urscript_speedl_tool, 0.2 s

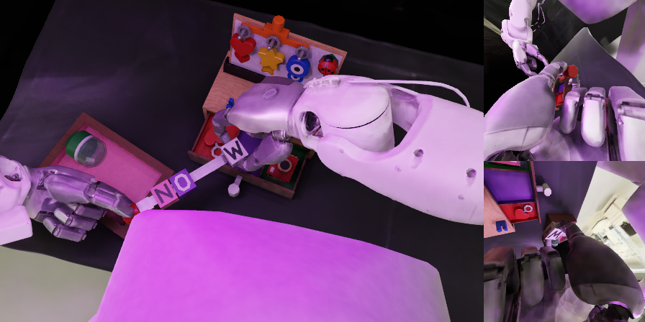R -7 620 196, -28 94 -20, 52 -2 -85, 31, tips -49 -75 199, -46 -116 198, -26 -77 97, -6 -78 92, 12 -86 82. L -164 624 99, 92 0 -40, 0 100 1, 18, tips -45 83 193, -43 113 194, -27 81 95, -5 83 90, 13 89 80. Camera 794, 0 96 28, 100 0 0

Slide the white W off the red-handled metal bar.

speedl(in_tool([0.012, 0.001, -0.004, 0.00, 0.00, 0.00]), a=5) # right
rq_move(255) # right
set_thumb([0.000, 0.000, 0.000]) # right
set_index([0.000, 0.000, 0.000]) # right
set_middle([0.000, 0.000, 0.000]) # right
set_ring([0.000, 0.000, 0.000]) # right
set_little([0.000, 0.000, 0.000]) # right
speedl(in_tool([0.000, 0.000, 0.000, 0.00, 0.00, 0.00]), a=5) # left
rq_move(255) # left
set_thumb([0.000, 0.000, 0.000]) # left
set_index([0.000, 0.000, 0.000]) # left
set_middle([0.000, 0.000, 0.000]) # left
set_ring([0.000, 0.000, 0.000]) # left
set_little([0.000, 0.000, 0.000]) # left
